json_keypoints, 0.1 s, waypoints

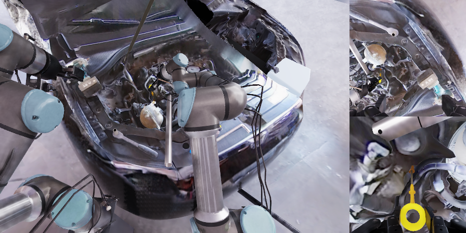R 734 159 8, 10 57 -82, -93 34 12, 41. L 372 363 425, 50 1 -86, -2 100 0, 88. Camera -101 -27 925, 57 3 -82, 8 -100 2
{"right": {"points": [722.6, 91.5, 106.0, 762.5, 149.3, 4.0, 705.6, 169.7, 11.6]}, "left": {"points": [311.0, 362.1, 528.7, 370.4, 416.9, 425.0, 372.7, 309.3, 425.3]}}

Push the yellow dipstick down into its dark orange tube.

{"right": {"points": [722.4, 89.6, 100.8, 743.7, 154.6, 1.6, 724.2, 161.6, 4.2]}}
